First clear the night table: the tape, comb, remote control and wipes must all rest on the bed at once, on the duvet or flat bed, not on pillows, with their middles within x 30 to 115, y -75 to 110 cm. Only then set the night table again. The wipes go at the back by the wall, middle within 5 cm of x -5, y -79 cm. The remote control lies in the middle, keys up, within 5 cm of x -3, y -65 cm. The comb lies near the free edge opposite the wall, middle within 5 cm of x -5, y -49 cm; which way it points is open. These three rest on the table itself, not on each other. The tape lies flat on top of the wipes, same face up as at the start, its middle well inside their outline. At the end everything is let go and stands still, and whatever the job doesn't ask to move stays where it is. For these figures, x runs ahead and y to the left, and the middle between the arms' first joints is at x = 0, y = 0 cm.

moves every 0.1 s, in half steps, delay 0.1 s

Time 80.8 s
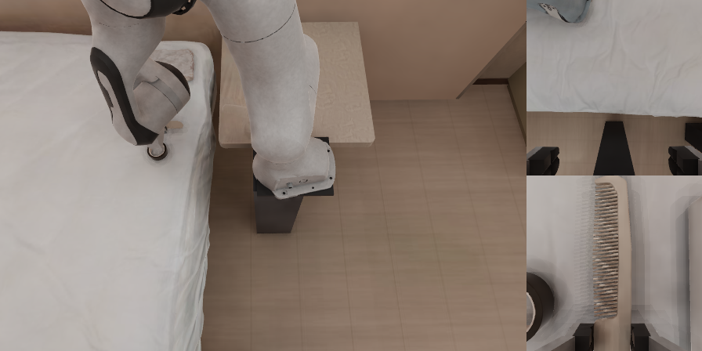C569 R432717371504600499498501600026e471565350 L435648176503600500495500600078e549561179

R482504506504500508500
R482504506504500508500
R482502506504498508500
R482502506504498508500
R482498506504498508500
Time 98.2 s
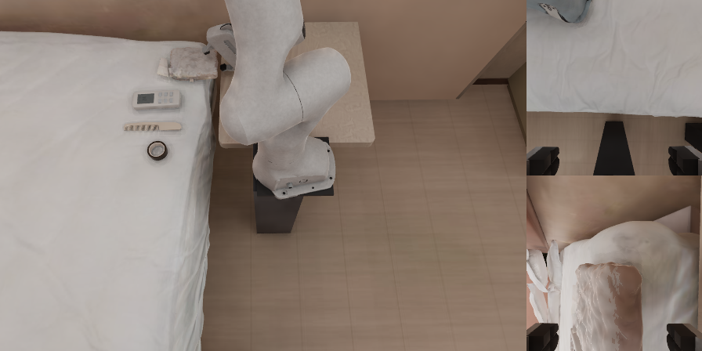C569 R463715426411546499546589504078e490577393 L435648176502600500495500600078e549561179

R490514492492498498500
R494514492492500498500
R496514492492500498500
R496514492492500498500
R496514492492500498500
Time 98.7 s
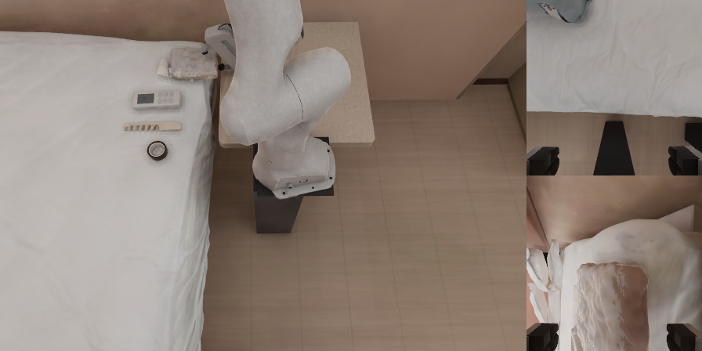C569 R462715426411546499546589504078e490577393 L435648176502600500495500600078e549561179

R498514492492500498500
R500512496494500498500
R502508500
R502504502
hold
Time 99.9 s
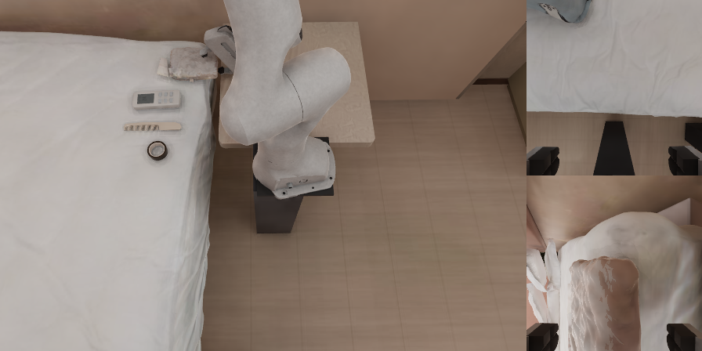C569 R461717425412547497547588501078e489579394 L435648176502600500495500600078e549561179

hold
R500494500500500502493
R502492500500500506493
R502490500500500508486
R504486498500498512486
R502484498500498514486
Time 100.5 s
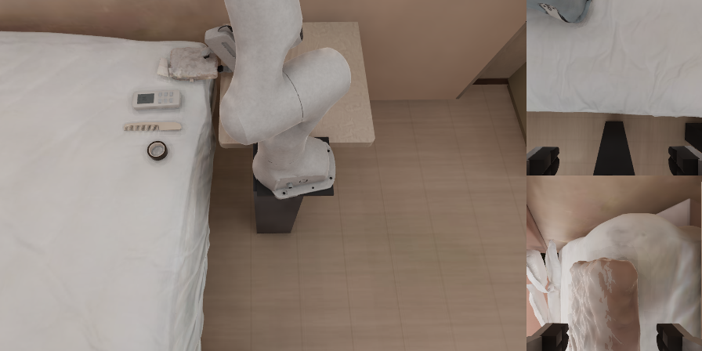C569 R462717425411546498546589501055e489579395 L435648176502600500495500600078e549561179

R504484496500498516486
R504486494500496516486
R504488492500494516486
R504492492500494514486
R504496492502494512486
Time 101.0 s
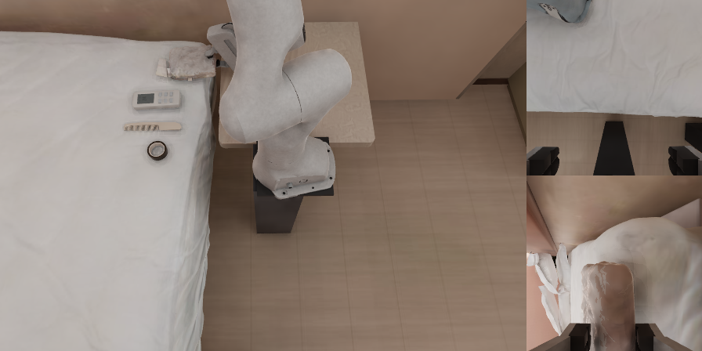C569 R462714426408540499540592499029e491579395 L435648176502600500495500600078e549561179

R502498492502494508486
R502498492502494506486
R510474496502494506493
R518448498502494504493
R542438508502500502493
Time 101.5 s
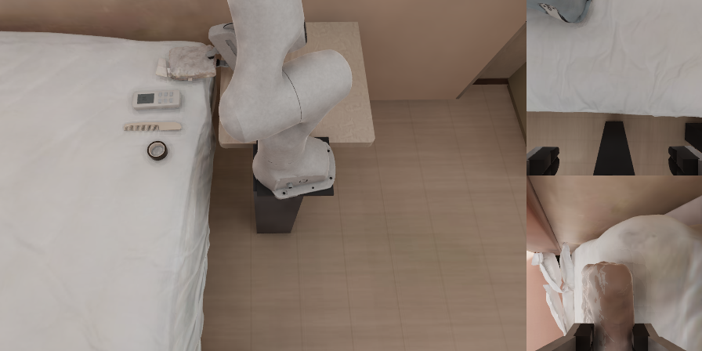C569 R462714425408538498538592499025e493579396 L435648176502600500495500600078e549561179

R562430517500504498490
R578436523498508496490
R586446521496512494490
R588460517496512492490
R588470515496512490490
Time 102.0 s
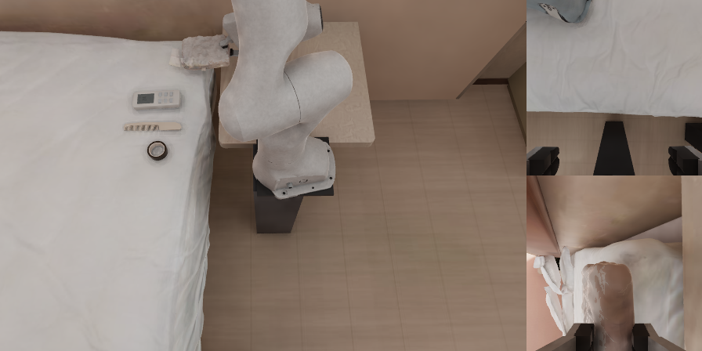C569 R475707431409541500541591499025e498575393 L435648176502600500495500600078e549561179

R586476515494510488490
R584480521494510486490
R584482529494510484490
R582484533496510484490
R582488537496510482490
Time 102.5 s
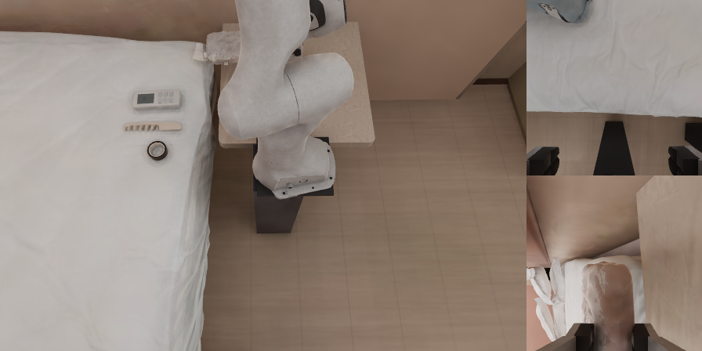C569 R492707435413548505548588494025e503573393 L435648176502600500495500600078e549561179

R582492537496510482490
R582496539496510482490
R582500539496508484490
R582504539496508484490
R586510539494508484490
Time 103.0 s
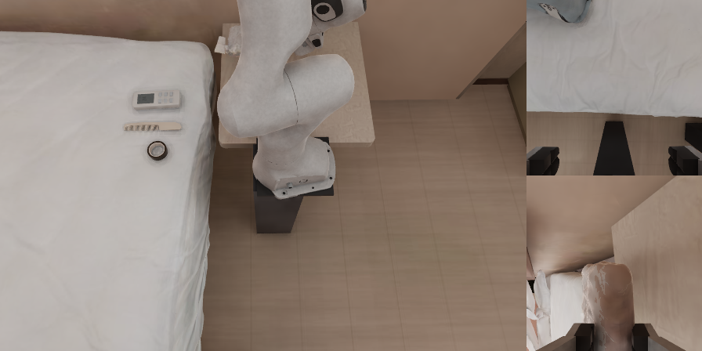C569 R507706442419557511556582490025e506573393 L435648176502600500495500600078e549561179

R586518539494508484490
R588522539494508486490
R588526537496508486490
R584528533496508486490
R564522525496504490490
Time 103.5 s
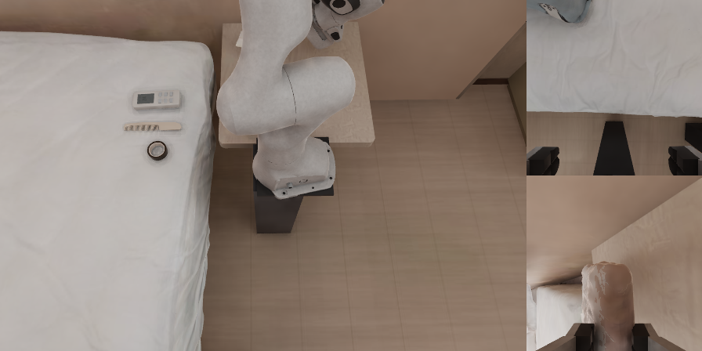C569 R522709450424564516562577487025e509577397 L435648176502600500495500600078e549561179

R552526519496504492490
R542526514496502494490
R538526510496502494490
R534524510
R524518508
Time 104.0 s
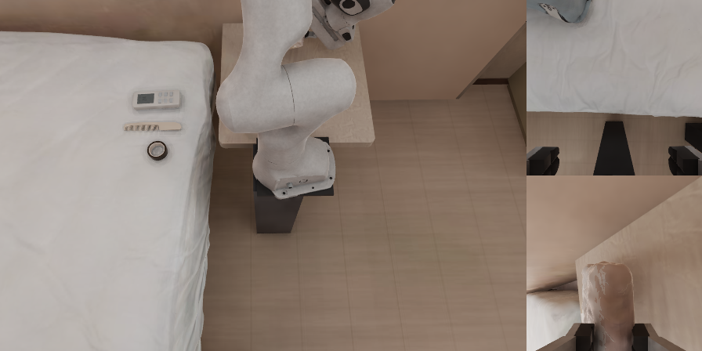C569 R531713452428567517565574484025e511581402 L435648176502600500495500600078e549561179

R518516508
R512514506
R512514506
R512516504
R508512504
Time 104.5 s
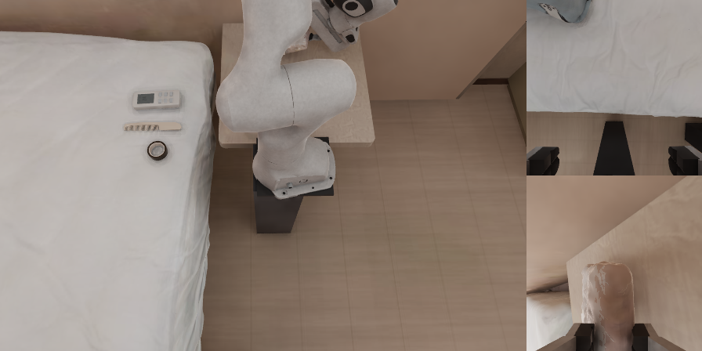C569 R535717453429569517567573483025e512584404 L435648176502600500495500600078e549561179

R508512504
R506512504
R504508506
R502504506
R502500506
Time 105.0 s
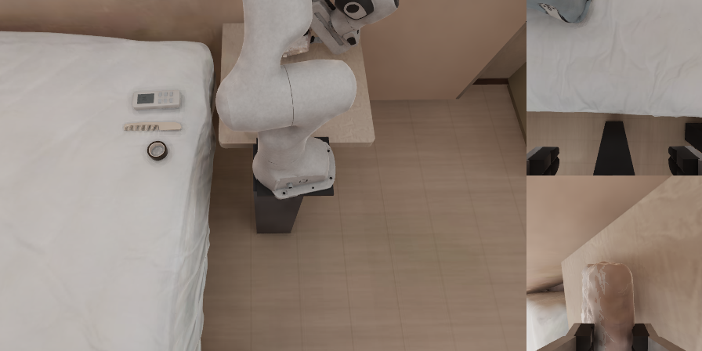C569 R536719452429569516567572482024e512586406 L435648176502600500495500600078e549561179

R500498506
R500498506
R500498506
R502498506
R502500504
R502500504
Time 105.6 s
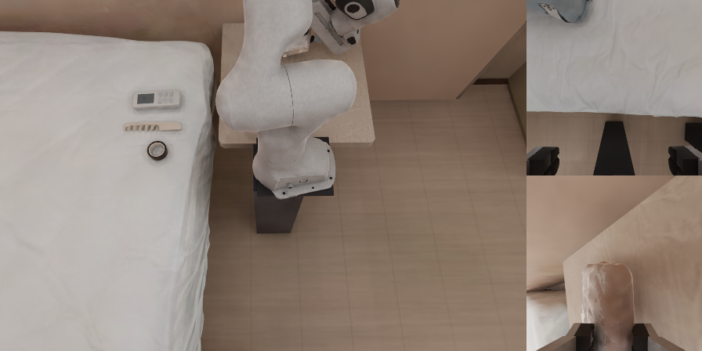C569 R536719453429568516566573483024e512587406 L435648176502600500495500600078e549561179

hold
hold
hold
hold
hold
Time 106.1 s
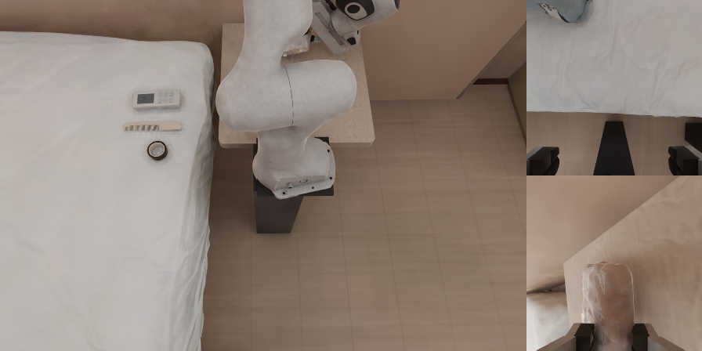C569 R536719453428568517566574483024e512587407 L435648176502600500495500600078e549561179

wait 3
R490502502498500492540
R482506504498500488540
R480512504496500482540
R480518500494502480522
R488526494492502480508
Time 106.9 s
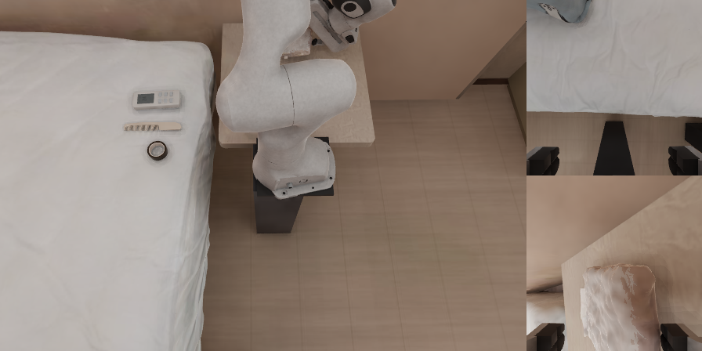C569 R535720455431570517569571485071e510587407 L435648176502600500495500600078e549561179

R496530490492504482500
R504532488492506482500
R508534488492506484500
R518526484492504486500
R528516484492504488500
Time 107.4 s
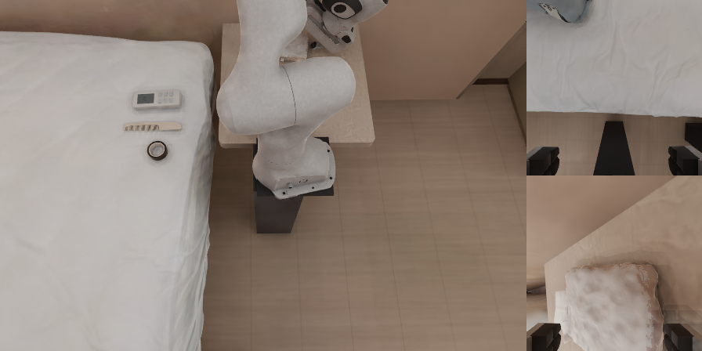C569 R534724455437576515575564484075e506589407 L435648176502600500495500600078e549561179

R534500484494504488500
R540486486494504486500
R534458486492502482500
R526436484490500476500
R484436472494488478500
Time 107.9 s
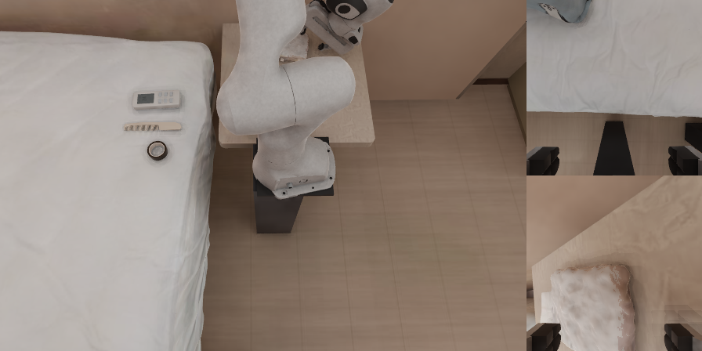C569 R541724454443581515578559482075e506588407 L435648176502600500495500600078e549561179

R442442459500478482500
R411454443504470486500
R401464433506466488500
R403468427508462488500
R407468427508460488500
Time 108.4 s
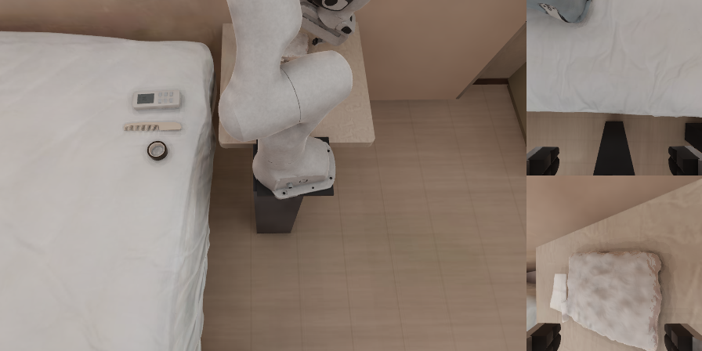C569 R532718450449586510586551494075e499581400 L435648176502600500495500600078e549561179

R409468429508460488500
R409466431510460490500
R409464433510460490500
R409464433510458488500
R411462433510458488500
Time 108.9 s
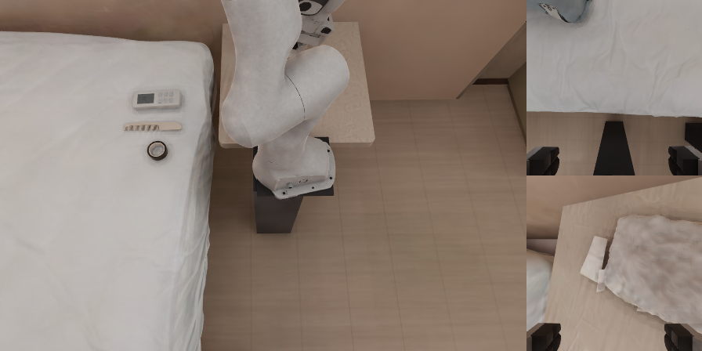C569 R515715441453588503587546518075e494573390 L435648176502600500495500600078e549561179

R411462435512458488500
R411462435512458488500
R413462435512458488500
R415462435512458488500
R415462437512458488500
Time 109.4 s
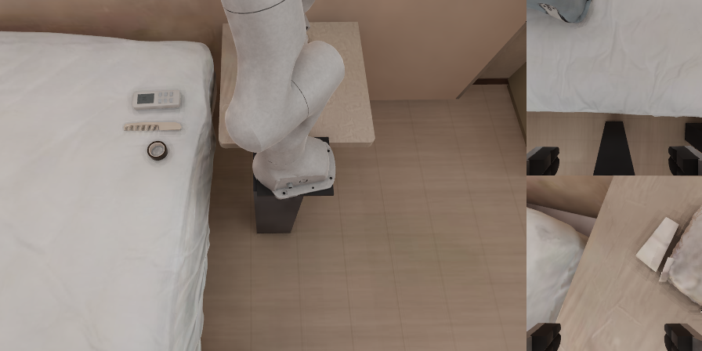C569 R498713432459591498583539540075e492567380 L435648176502600500495500600078e549561179

R417464439512458488500
R417464439512458486500
R419464441512456486500
R419464443512456486500
R419464445510458486500
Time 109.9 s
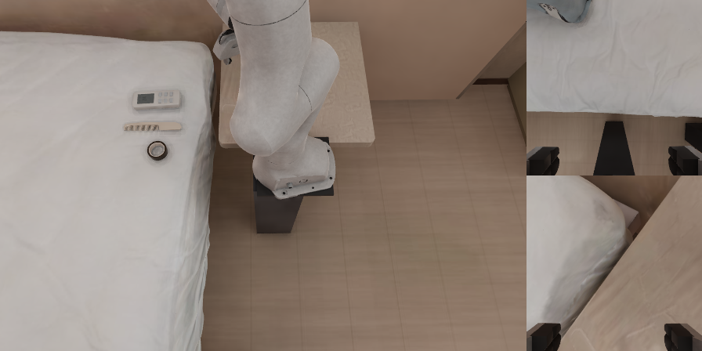C569 R482710423466594493572531562075e490563370 L435648176502600500495500600078e549561179

R417464447510462486500
R417466447512462484500
R417466449512462484500
R417468449514462484500
R417468451514462486500
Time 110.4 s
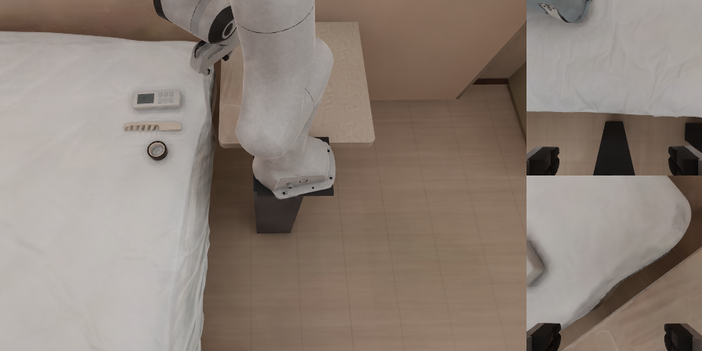C569 R466707414477597488556523580075e489561363 L435648176502600500495500600078e549561179

R417468453516462488500
R417468455516462490500
R415468455516462490500
R412468457518462492500
R410466459518464492500
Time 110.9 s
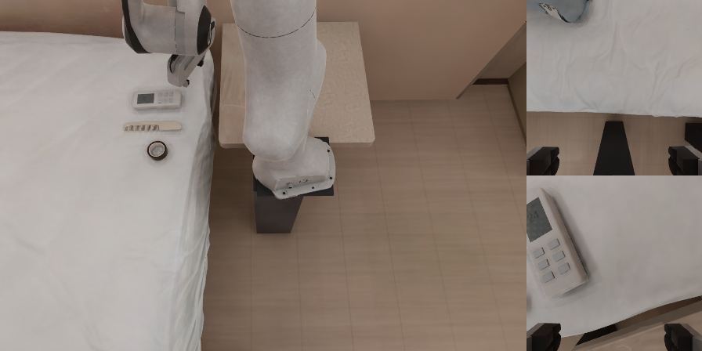C569 R450706405490599488535515592075e486560358 L435648176502600500495500600078e549561179

R406466459518464494500
R428470473514474498500
R432472477514476500500
R440474481512478500500
R440476481512478500500
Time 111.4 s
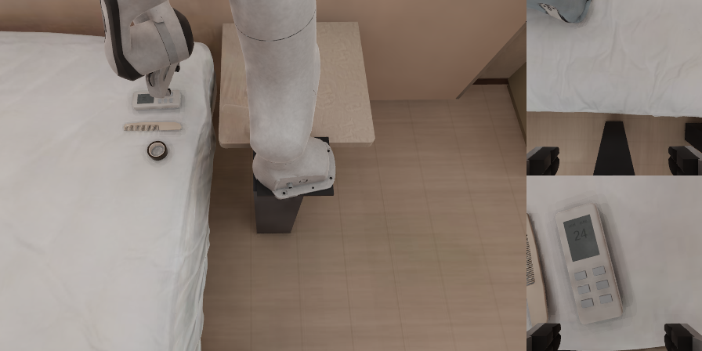C569 R437704398498600493517508598075e484560354 L435648176502600500495500600078e549561179

R452478485510484502500
R456482488508486500500
R460484490508488500500
R462484492508488500500
R464486494508488500500
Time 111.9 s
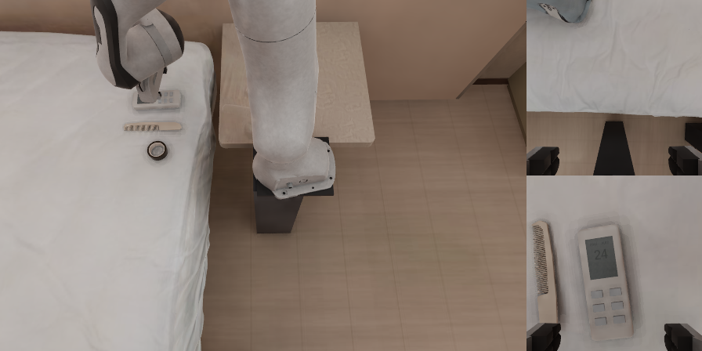C569 R431702395499600496507505600075e483560353 L435648176502600500495500600078e549561179

R466488494508490500500
R468490496508492500500
R468492496508492498500
R468492496508492498500
R472494498508494500500
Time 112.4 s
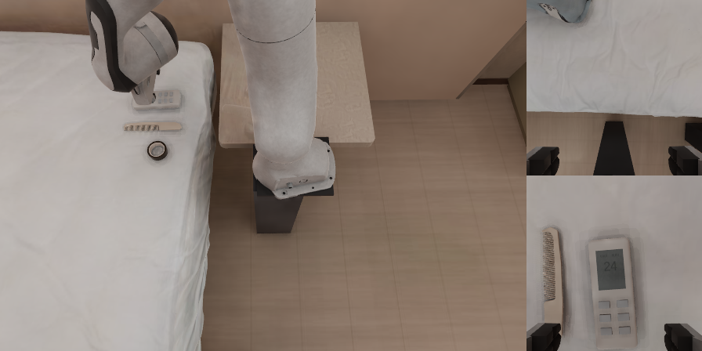C569 R427701393500600497501503600075e483560352 L435648176502600500495500600078e549561179

R478494502508496500500
R482494504506498500500
R484494504506498500500
R484492504506498502500
R484492504506498502500
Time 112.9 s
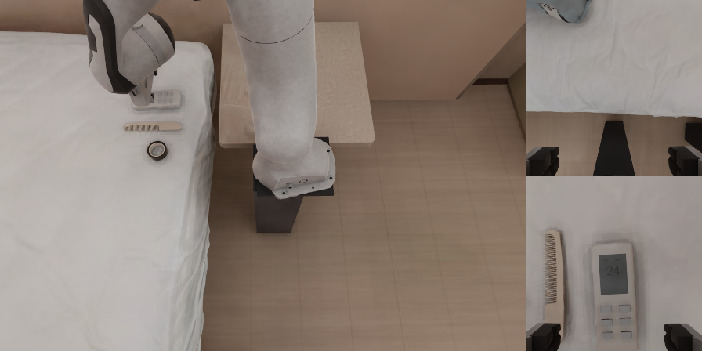C569 R426701393501600497499503600075e482560351 L435648176502600500495500600078e549561179

R488494502
R490496502
R494498500
hold
hold
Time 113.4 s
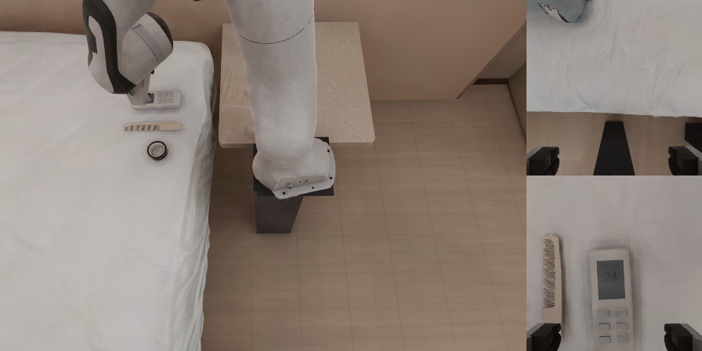C569 R424700393501600499498501600075e482561351 L435648176502600500495500600078e549561179

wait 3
R504502496
R504502498
R504502498
R504502498
hold
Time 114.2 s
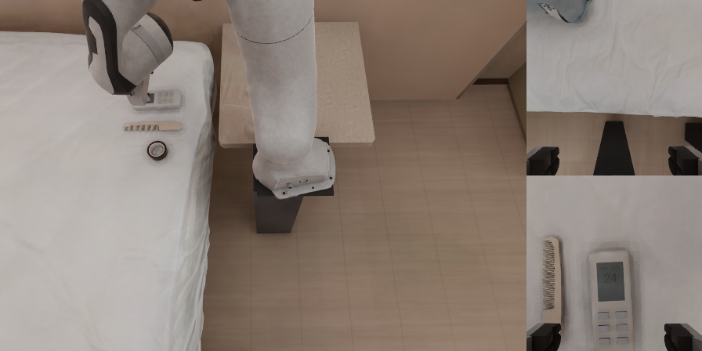C569 R424700393500600500498500600075e482561351 L435648176502600500495500600078e549561179

hold
hold
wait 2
R500526500500496500500
R500548500500494500500
R502556500500492500500
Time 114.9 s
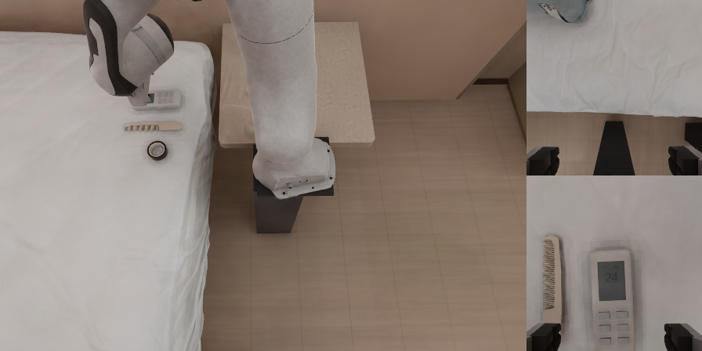C569 R424701393500600500498500600075e481561351 L435648176502600500495500600078e549561179

R502564502500492500500
R502558506498494500500
R496550508498494500500
R492532510
R488524512
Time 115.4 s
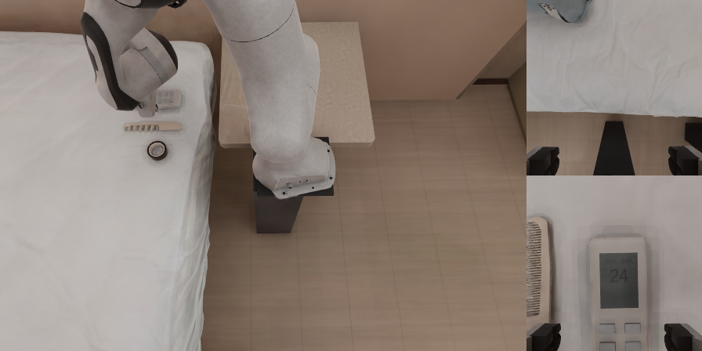C569 R426712391501600501495499600075e472566353 L435648176502600500495500600078e549561179

R488520512
R488520510
R490516510
R490518510
R490518510
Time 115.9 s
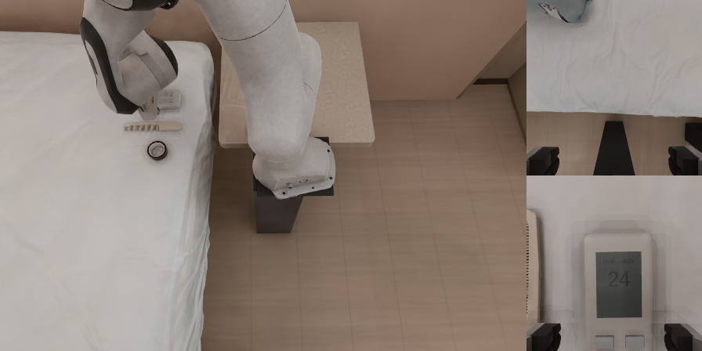C569 R425715392501600501495499600075e469568355 L435648176502600500495500600078e549561179

R488514510
R490514510
R490512510
R490510510
R490506510
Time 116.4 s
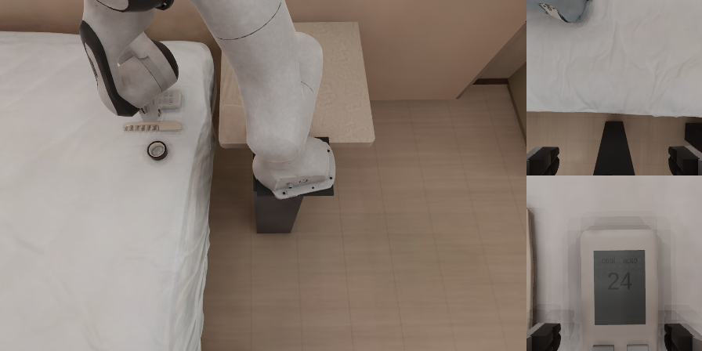C569 R425717391501600501495499600075e467569356 L435648176502600500495500600078e549561179

R488504510
R488502510
R488502510
R492502508
R496502506
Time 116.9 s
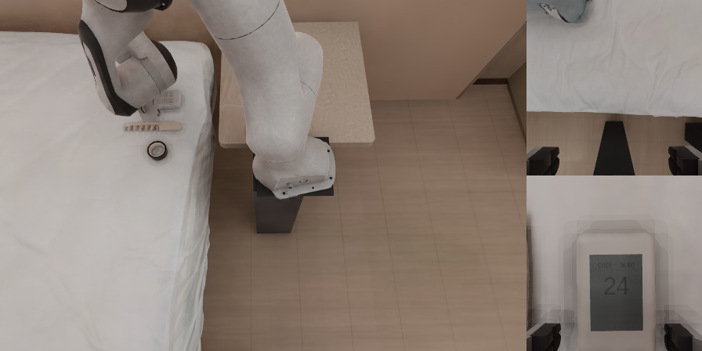C569 R424718392501600501494499600075e466570356 L435648176502600500495500600078e549561179

hold
hold
hold
hold
hold
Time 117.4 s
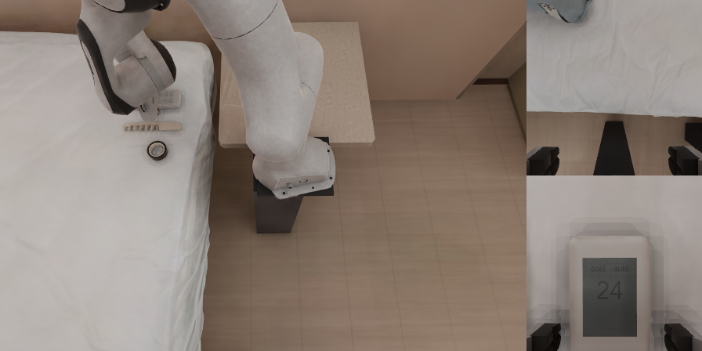C569 R424718393500600501494499600075e465571357 L435648176502600500495500600078e549561179

R500498498498500500495
R500498498498500500495
R500498498500500500495
R500498500500500500491
R500498500500500500491
R500498500500500500491
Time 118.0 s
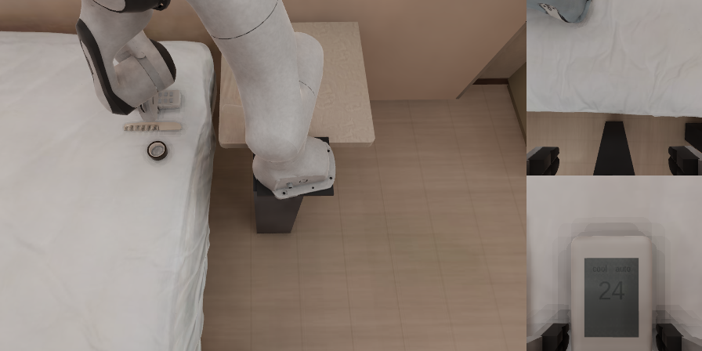C569 R424718393500600500493500600057e466571357 L435648176502600500495500600078e549561179

R500498500500500500491
R500498500500500500491
R500498500500500500491
R500498500500500500495
R500498500500500500495
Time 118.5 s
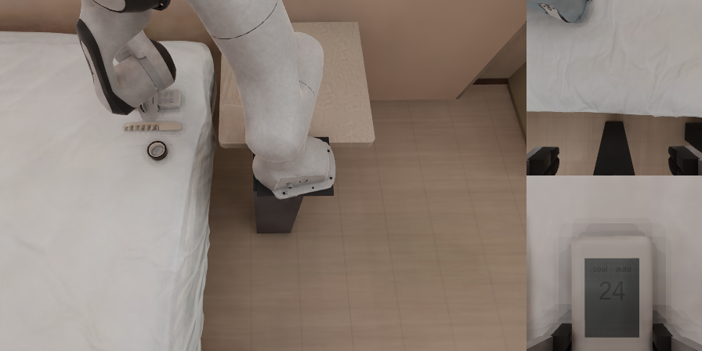C569 R424718393500600500493500600051e466570357 L435648176502600500495500600078e549561179

R504468500500500500495
R508440502500500500506
R530424506498500500500
R550416509
R580434507496502500500
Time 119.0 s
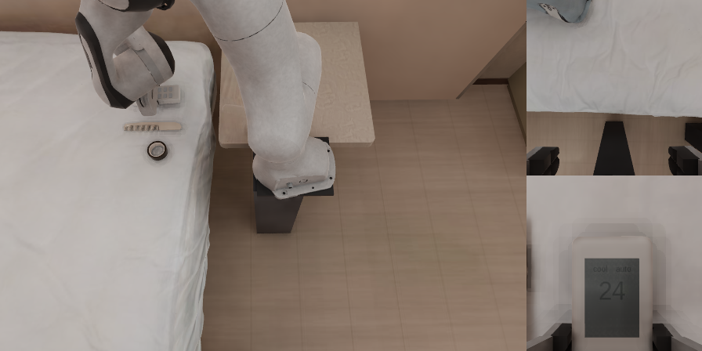C569 R425714395501600499493501600051e469568356 L435648176502600500495500600078e549561179

R600454503494504500500
R610474501492502500500
R612484505492500500500
R610488511494500500500
R606488515494500502500
